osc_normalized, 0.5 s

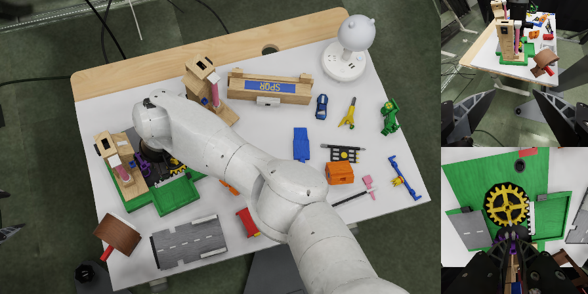R 462 30 90, -1 20 -98, -100 -5 0, 7. L 390 327 222, 15 -61 -78, -97 -25 1, 69. Camera 83 -37 1230, 31 -8 -95, -26 -96 0

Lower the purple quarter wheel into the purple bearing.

[0.007, 0.008, -0.077, -0.002, -0.007, 0.002, 1.00, 0.000, 0.000, 0.000, 0.000, 0.000, 0.000, -0.75]
